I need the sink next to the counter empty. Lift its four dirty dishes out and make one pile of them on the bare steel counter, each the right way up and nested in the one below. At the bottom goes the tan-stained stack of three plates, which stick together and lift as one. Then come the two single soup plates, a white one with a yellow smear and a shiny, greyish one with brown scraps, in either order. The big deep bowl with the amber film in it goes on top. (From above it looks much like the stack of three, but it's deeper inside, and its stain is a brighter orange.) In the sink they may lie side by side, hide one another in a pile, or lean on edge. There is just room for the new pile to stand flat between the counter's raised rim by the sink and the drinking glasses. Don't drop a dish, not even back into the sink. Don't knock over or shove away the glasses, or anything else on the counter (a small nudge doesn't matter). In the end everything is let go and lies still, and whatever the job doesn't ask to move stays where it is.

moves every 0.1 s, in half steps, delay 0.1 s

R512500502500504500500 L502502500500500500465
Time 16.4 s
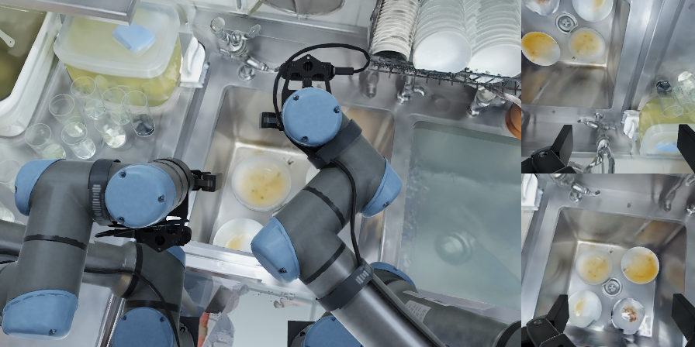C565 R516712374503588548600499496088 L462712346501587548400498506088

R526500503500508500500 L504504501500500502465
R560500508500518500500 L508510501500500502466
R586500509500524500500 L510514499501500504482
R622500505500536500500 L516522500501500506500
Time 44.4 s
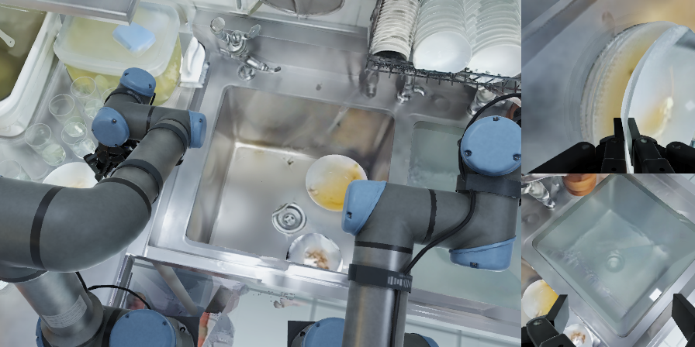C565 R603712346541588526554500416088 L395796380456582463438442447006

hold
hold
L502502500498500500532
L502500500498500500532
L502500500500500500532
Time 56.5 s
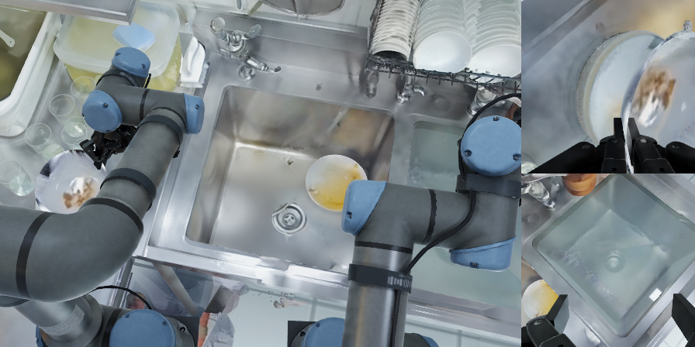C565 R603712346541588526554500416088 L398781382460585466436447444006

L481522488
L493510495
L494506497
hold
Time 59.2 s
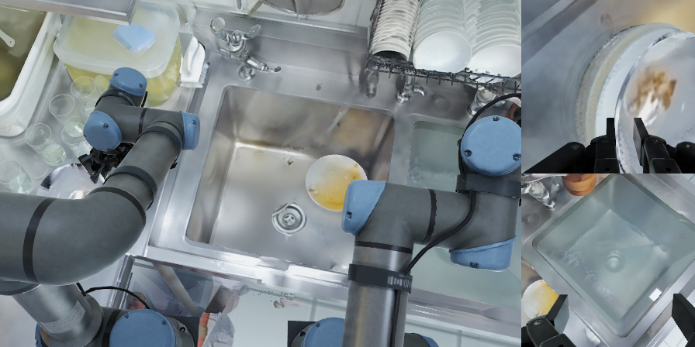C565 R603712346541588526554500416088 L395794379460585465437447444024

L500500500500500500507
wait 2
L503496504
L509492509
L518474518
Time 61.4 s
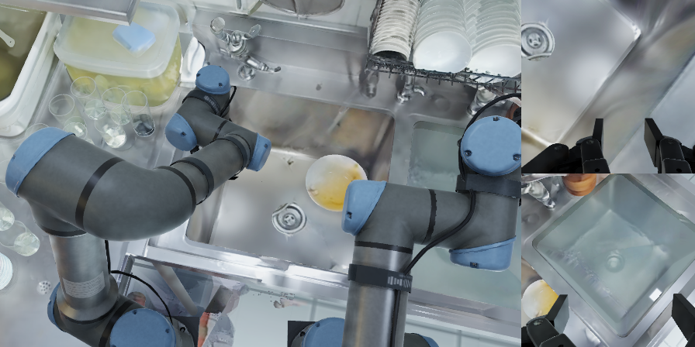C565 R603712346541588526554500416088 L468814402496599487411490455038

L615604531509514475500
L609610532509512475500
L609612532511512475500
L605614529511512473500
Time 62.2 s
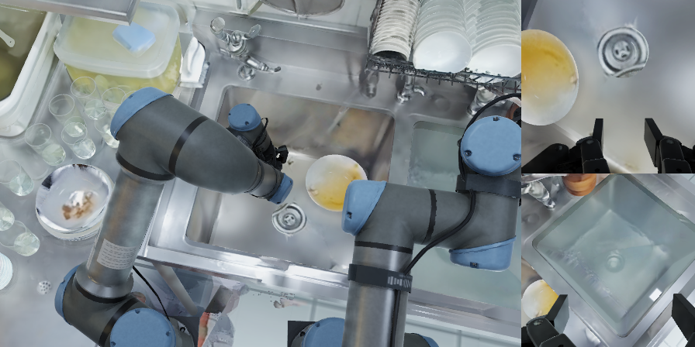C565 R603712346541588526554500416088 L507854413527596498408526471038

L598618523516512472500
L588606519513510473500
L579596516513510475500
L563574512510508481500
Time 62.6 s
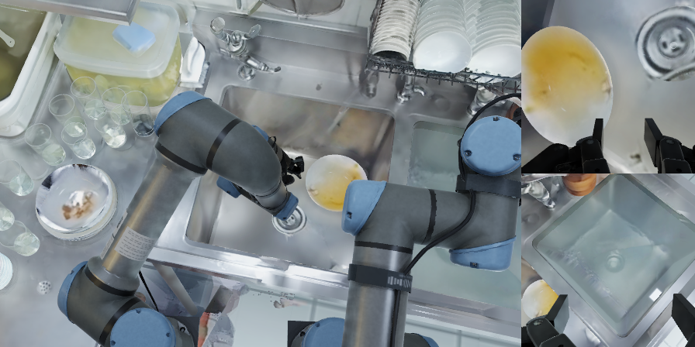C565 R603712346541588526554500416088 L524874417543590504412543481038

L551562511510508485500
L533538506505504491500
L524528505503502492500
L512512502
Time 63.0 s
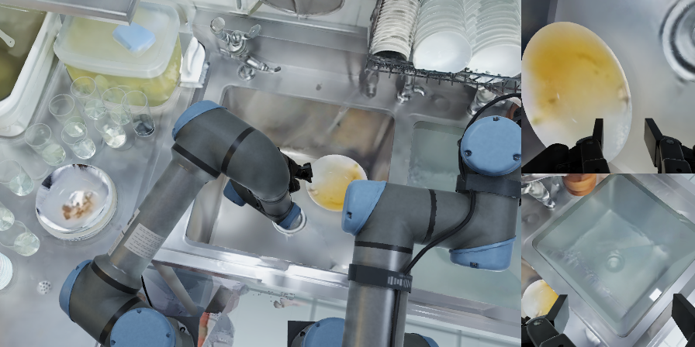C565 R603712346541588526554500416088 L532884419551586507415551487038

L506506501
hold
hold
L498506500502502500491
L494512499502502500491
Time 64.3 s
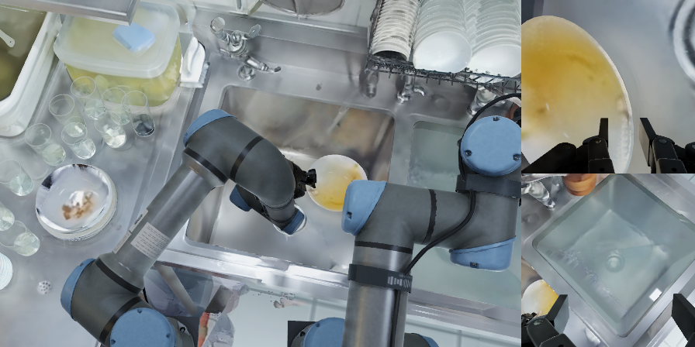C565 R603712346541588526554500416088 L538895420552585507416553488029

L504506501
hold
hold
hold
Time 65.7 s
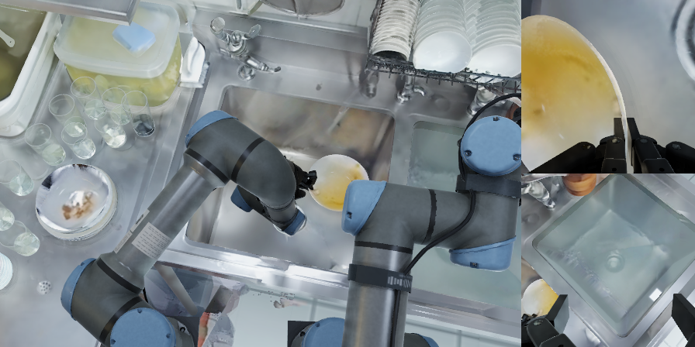C565 R603712346541588526554500416088 L538897419552585507416553488005

L502464502
L503448504
L503440504
L501448504
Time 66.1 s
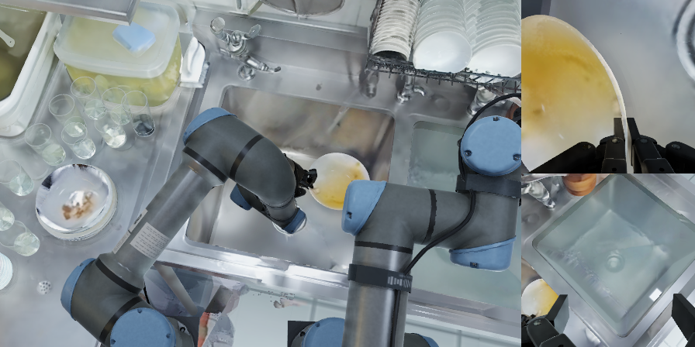C565 R603712346541588526554500416088 L538891419552585507416552488005

L502460502
L502478502
L501486504
L501494504
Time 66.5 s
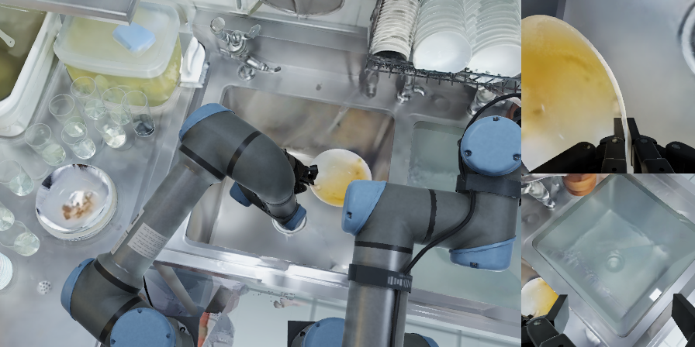C565 R603712346541588526554500416088 L538885419552585507416552488005

L501494504
L502494502
L502496502
hold
hold
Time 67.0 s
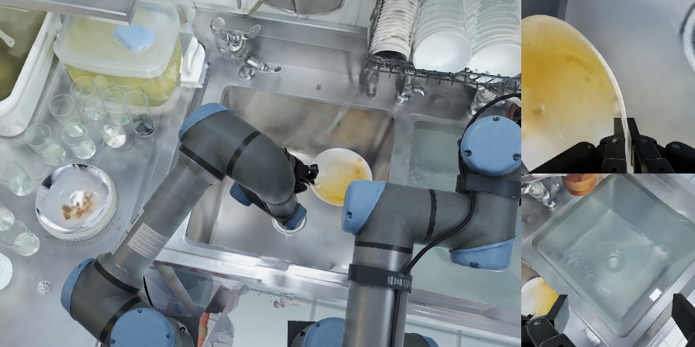C565 R603712346541588526554500416088 L538885420552585507416553488005

hold
L496494499500502500495
L492488497500506500495
L479470489500516502495
L472460484499522504495
L456436478499532506495
L449426475499538508495
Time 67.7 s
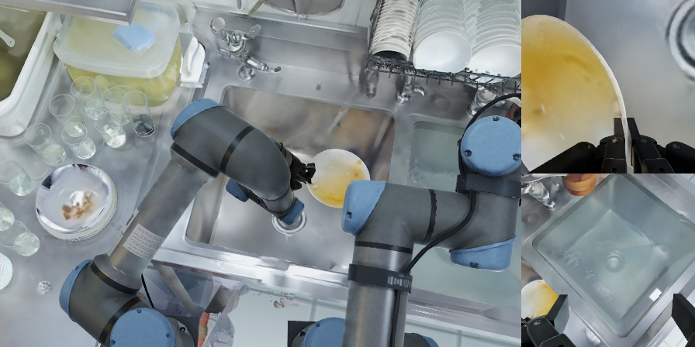C565 R603712346541588526554500416088 L534879418551586502414551497005

L430404467499548508495
L422396464501552506495
L413388459501556504495
L413390459501556504495
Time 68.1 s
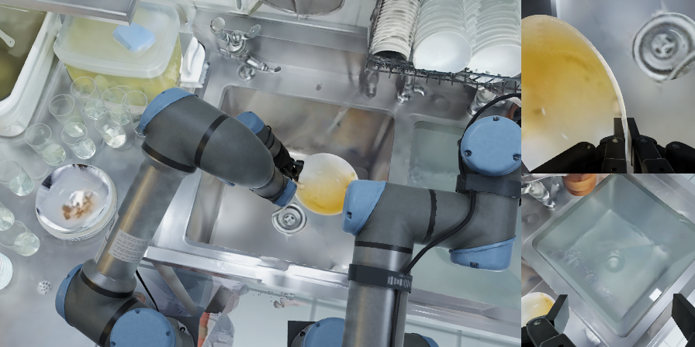C565 R603712346541588526554500416088 L522862412546588488415547522005

L407390456499556504495
L407390458501556504495
L403390457501556504495
L403390457501556504495
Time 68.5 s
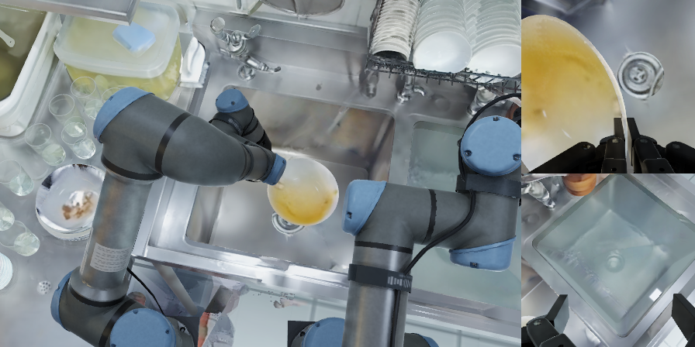C565 R603712346541588526554500416088 L505842405537589474427545551005

L401392457502556502495
L400394459502556502495
L396396461502556502495
L394398462499556504495
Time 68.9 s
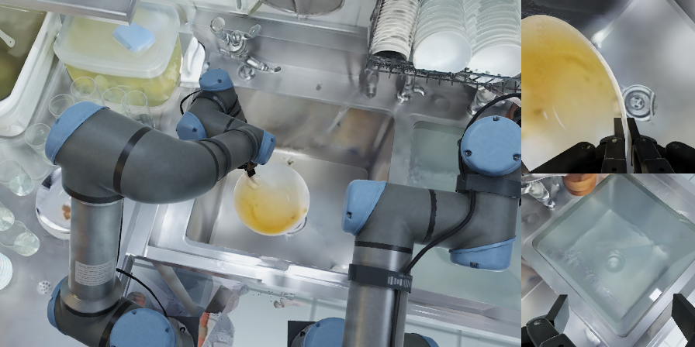C565 R603712346541588526554500416088 L488822397524590464449543574005

L387402466500556502495
L385406467498556500495
L378412472496556499495
L378416476496558501495
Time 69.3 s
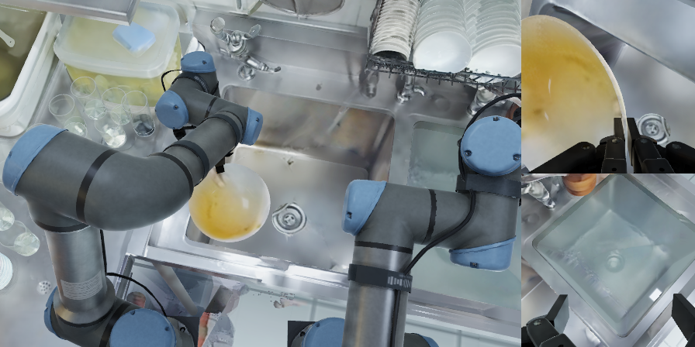C565 R603712346541588526554500416088 L465802391508590457481544588005

L374420480496560501495
L375422482494562501495
L373426486492562501495
L374428488492562503495
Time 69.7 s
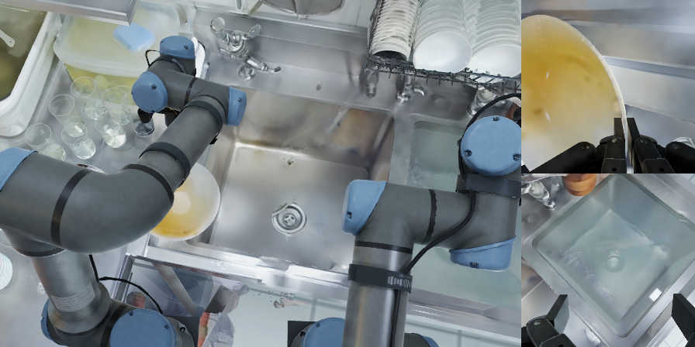C565 R603712346541588526554500416088 L445790388492589454511546588005

L370436490494562503495
L370440492494564501495
L374458494496562499495
L380474493494558499495
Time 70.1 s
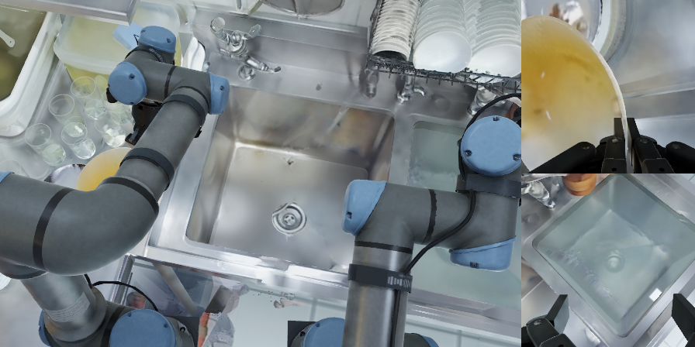C565 R603712346541588526554500416088 L422778387474587458543549576005

L394494491496548499495
L405504488496542499495
L430520483498528500495
L448530481498516500495
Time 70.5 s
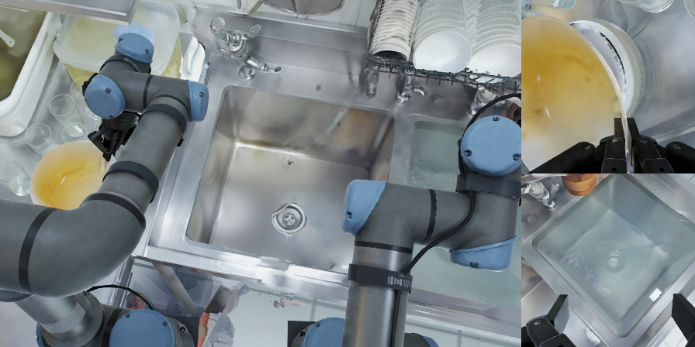C565 R603712346541588526554500416088 L403777385463587466564550558005

L472530484
L481522488
L493512493
L497506496
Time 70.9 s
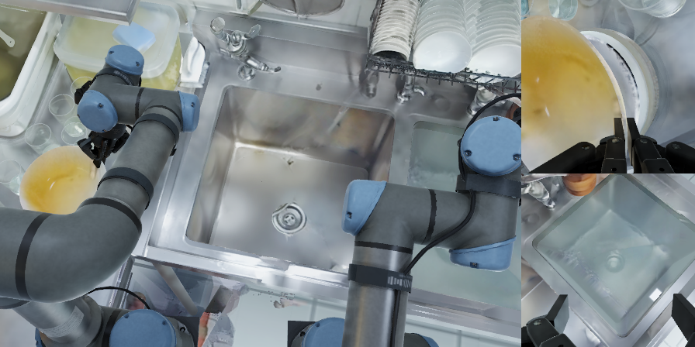C565 R603712346541588526554500416088 L398781383462587467567550556005

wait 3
L498508498
L496514498
L496526499500500502495
L494534499
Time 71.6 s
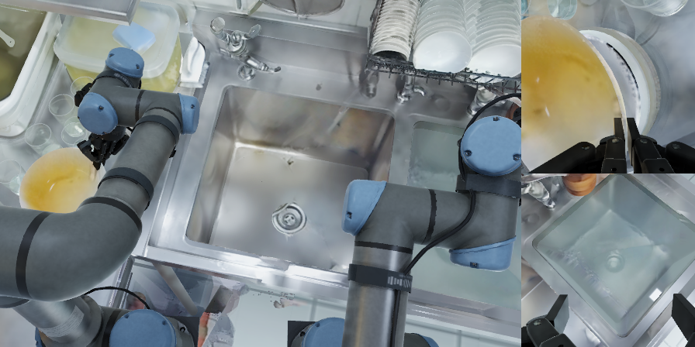C565 R603712346541588526554500416088 L398782383462586467566550555005

L494536499
L496532498
L498526498
L498522498
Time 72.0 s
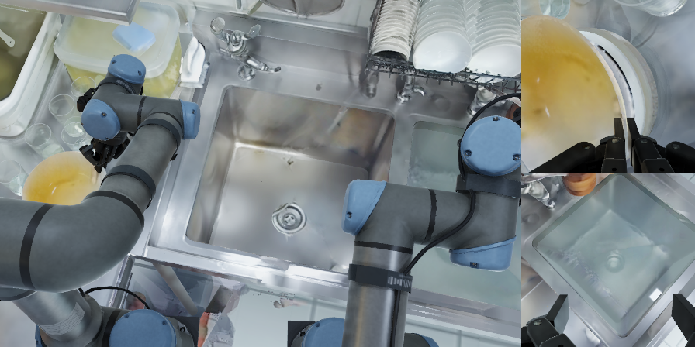C565 R603712346541588526554500416088 L397788383461586467566551556005

L498516498
L498512498
L498506498
L498504498
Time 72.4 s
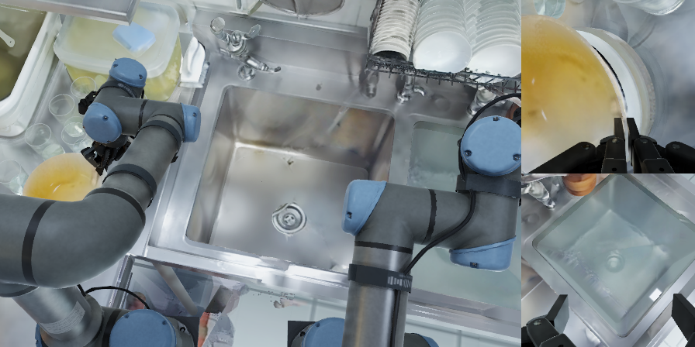C565 R603712346541588526554500416088 L397790383461586468566551556005

hold
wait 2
L500502498500498502533
L500500498500498502533
L500500500500500500532
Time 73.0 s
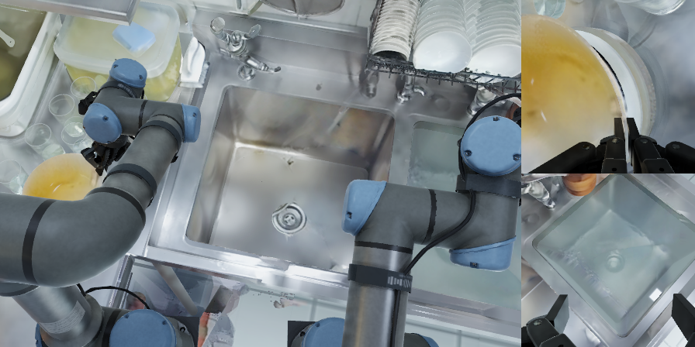C565 R603712346541588526554500416088 L397791382461586467565551556012

L502500500500502500519
L502500502500500500507
hold
hold
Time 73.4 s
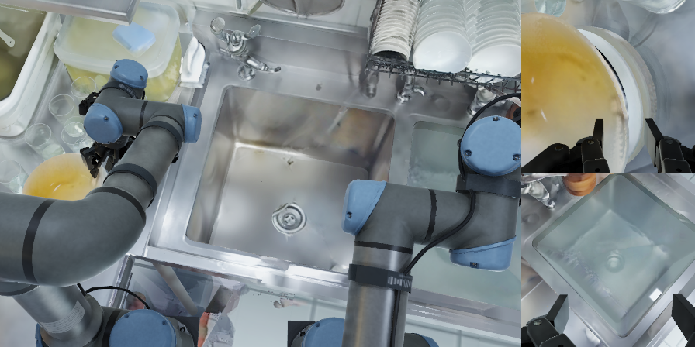C565 R603712346541588526554500416088 L397791382461586467565551556037

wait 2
L505496505
L511490509
L522472517
L529460522
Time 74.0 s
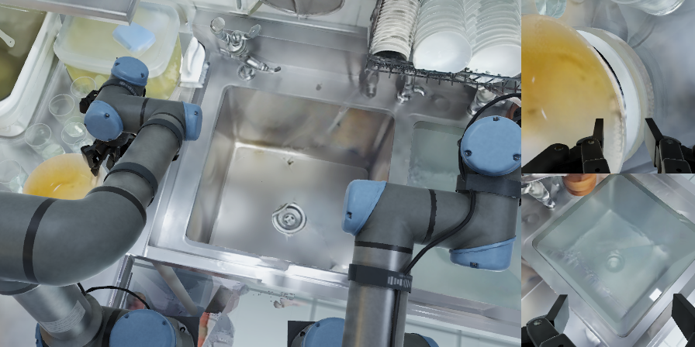C565 R603712346541588526554500416088 L398789383461586467565551556037

L545448508
L558444491
L570444473
L572446471
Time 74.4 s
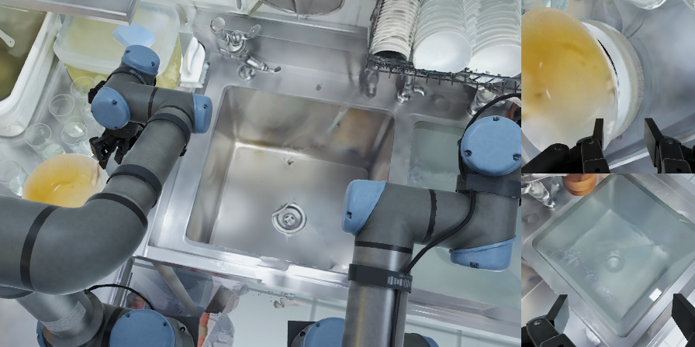C565 R603712346541588526554500416088 L406781384461586467565552556037

L562456472
L552464474
L534476484
L526482489
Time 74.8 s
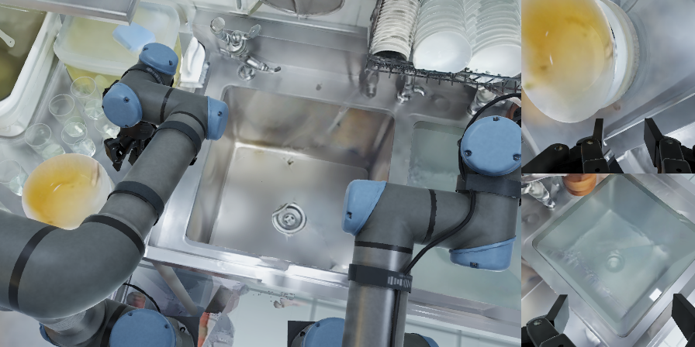C565 R603712346541588526554500416088 L417773379461586467565551556037

L511492495
L506496499
hold
hold
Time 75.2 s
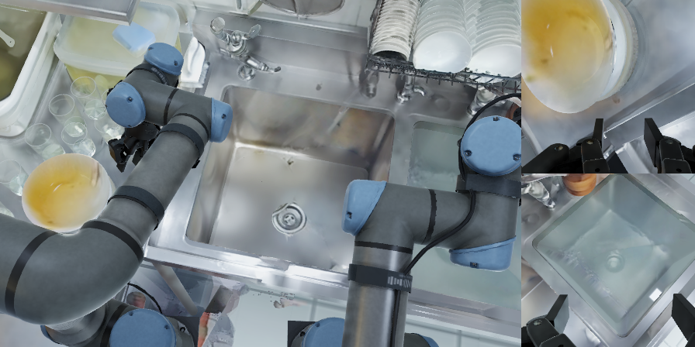C565 R603712346541588526554500416088 L419772378461586467565551556037

hold
hold
hold
hold
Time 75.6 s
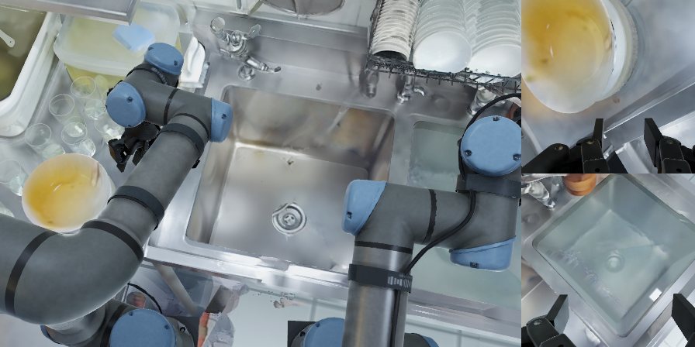C565 R603712346541588526554500416088 L419772378461586467565551556037

hold
hold
hold
hold
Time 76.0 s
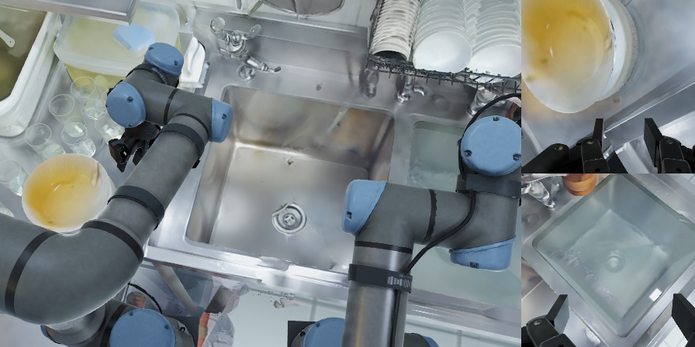C565 R603712346541588526554500416088 L419772378461586467565551556037

hold
hold
hold
hold
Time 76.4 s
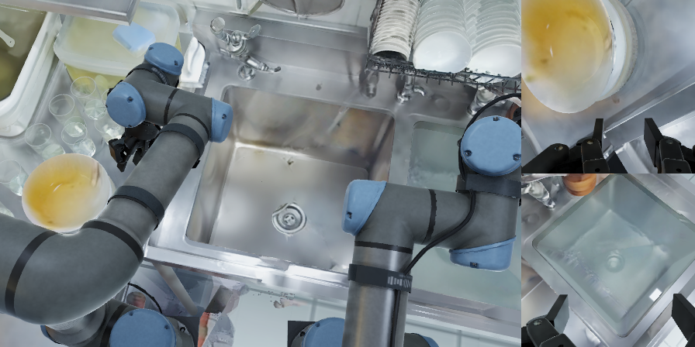C565 R603712346541588526554500416088 L419772378461586467565551556037

done
